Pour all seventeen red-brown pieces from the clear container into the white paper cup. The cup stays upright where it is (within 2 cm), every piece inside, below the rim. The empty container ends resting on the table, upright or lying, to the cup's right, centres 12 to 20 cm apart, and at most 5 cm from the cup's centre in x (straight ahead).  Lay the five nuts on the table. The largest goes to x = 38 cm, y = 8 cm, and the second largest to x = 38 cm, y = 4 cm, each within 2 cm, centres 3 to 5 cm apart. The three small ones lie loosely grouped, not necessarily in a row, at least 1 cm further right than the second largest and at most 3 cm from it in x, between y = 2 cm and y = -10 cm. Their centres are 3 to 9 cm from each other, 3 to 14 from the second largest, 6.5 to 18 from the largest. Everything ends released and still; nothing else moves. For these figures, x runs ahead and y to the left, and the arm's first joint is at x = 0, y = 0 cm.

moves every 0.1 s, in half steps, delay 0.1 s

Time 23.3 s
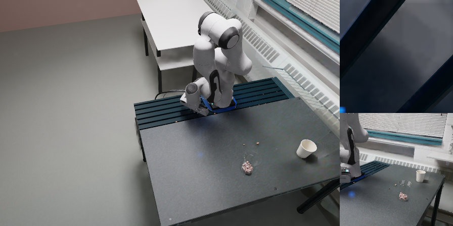C548 R541787511517596525418500557030e554630499

R497504499
hold
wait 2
R500502500499500498477
R500502500499500498477
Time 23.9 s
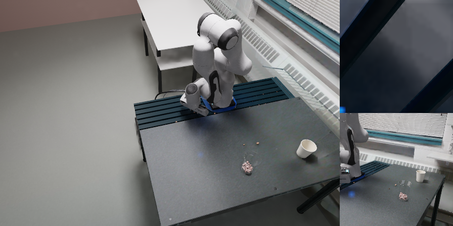C548 R541787511517596524418500557023e553631499

R500502500500500500492
hold
hold
hold
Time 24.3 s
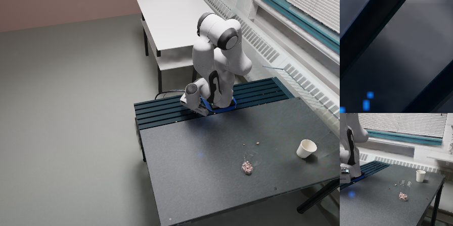C548 R541788511517596524418500557011e553631499

R499502498500500500504
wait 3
R505484488502496499508
R512466477502494499500
R537452437503486498500
R559452410503478498500
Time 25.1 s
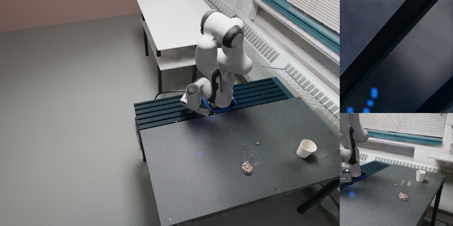C548 R543784507516595526416500554011e559628500

R573468390498474501500
R573478388493474504500
R577488390489474504500
R582490387487474505500
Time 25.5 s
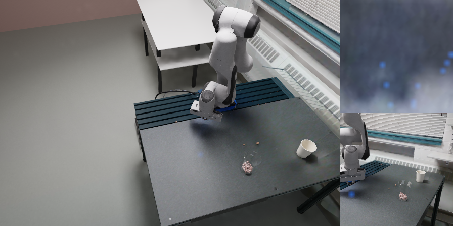C548 R557778485510596526407500536011e574622502

R587496391488476503500
R587500396489476502500
R590508396494476501500
R592512395494476501500
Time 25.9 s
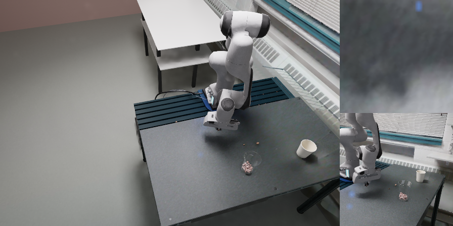C548 R576777462503598519401500516011e583624496

R594518403494476501500
R593522406494476501500
R578526427496480500500
R562528440496486500500
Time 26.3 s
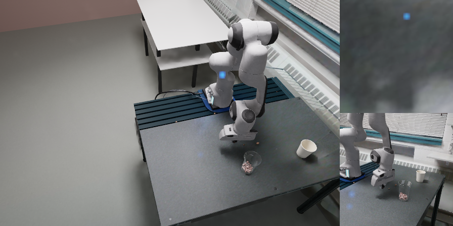C548 R596781442500599514400500498011e591629486

R534524466498492501500
R522522478498494501500
R507516491
R499512494
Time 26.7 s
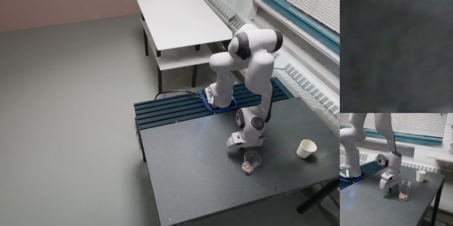C548 R604786435499599513400500491011e595635479

R496504498
R496504498
R496504498
R496504498
R496504498
R496504498
R496504498
R496504498
R496504498
R496504498
R496504498
R496504498
R496504498
R496504498500500500519
R496504498500500500519
R489482504498504501512
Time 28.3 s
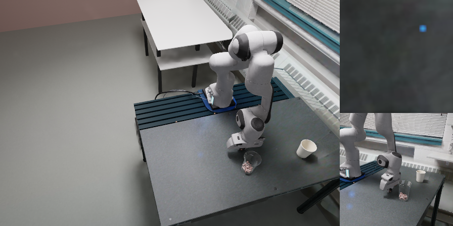C548 R604787435499599513400500491018e595636478

R481458511498508501500
R445440537498526501500
R415442557497542499500
R389454572496548500500
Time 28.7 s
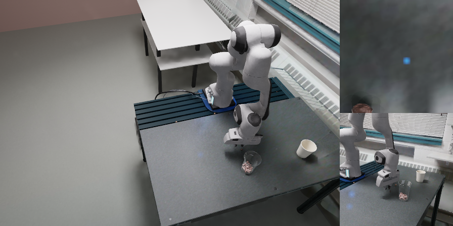C548 R597780439500599512400499506031e592630485

R389464576496552500500
R391472575497554499500
R387476573497554499500
R386478574500552500500
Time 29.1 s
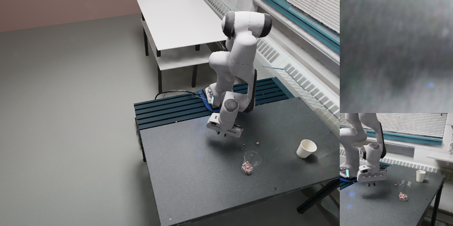C548 R573773454504600509411500545031e583623498

R387482576503552498500
R388484575504554495500
R385486572502554496500
R386488571497554502500
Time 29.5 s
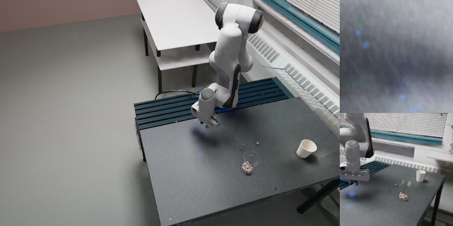C548 R548770470508599508436499577031e576620508

R386490571495554507500
R396492568494550510500
R404496561495546512500
R431500540498532508500
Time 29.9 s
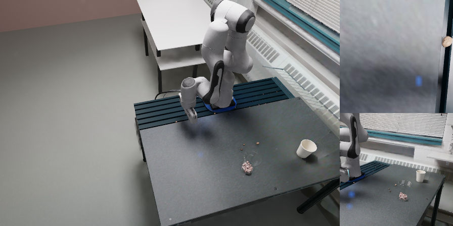C548 R526768483505600502467499594031e570620512

R455502526499520503500
R484498509498510501500
R496498505
R506500499
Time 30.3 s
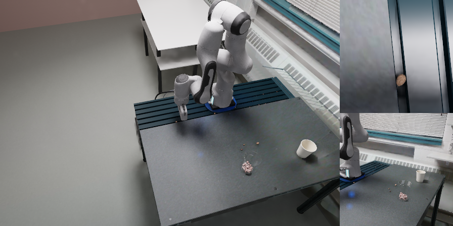C548 R515768490501600501484500599031e567621511

R503500498
hold
hold
hold
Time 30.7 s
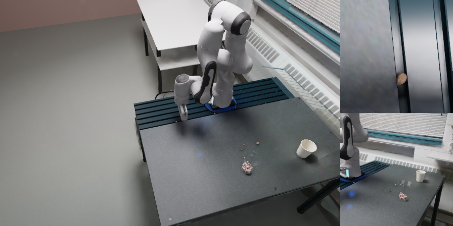C548 R515768489501600500484500599031e567621511

R500502500500490500500
R498506501500480500500
R495512503500464500500
R490518503500452500500
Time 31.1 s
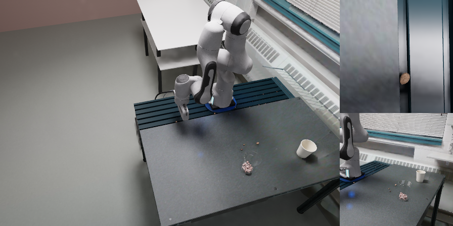C548 R516768489501600500477500597031e567621511

R487520501500446500500
R487520501500444500500
R488518500500442500500
R489518502500442500500
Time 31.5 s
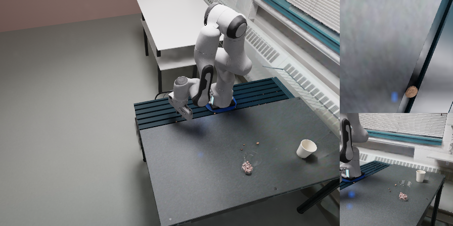C548 R514772490501600501436500577031e561624508

R488518503500444500500
R488520503498444501500
R488520503498446501500
R489520502500450500500
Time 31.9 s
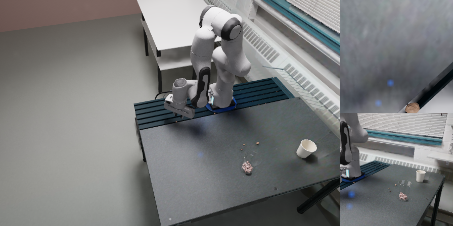C548 R512776490500600501412500547031e556626508

R491518501500454500500
R490518499500456500500
R490518503500462500500
R491518501500466500500
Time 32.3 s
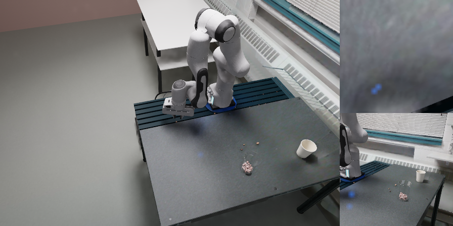C548 R510780490500600500400500510031e550629508

R493518500500468500500
R494520501499470498500
R494520501499476498500
R493518500498480501500
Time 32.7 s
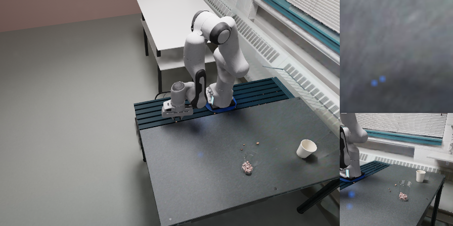C548 R510783490500600500401500486031e546632508

R495520499498484501500
R497522499500486500500
R497520502500492500500
R496514500
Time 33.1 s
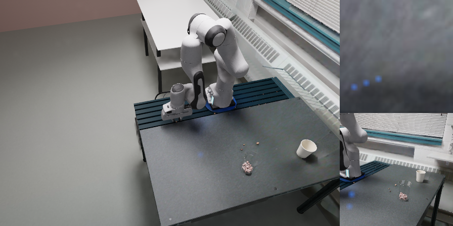C548 R509787490500600499403500475031e541635508

R498508501
R497504499
hold
hold
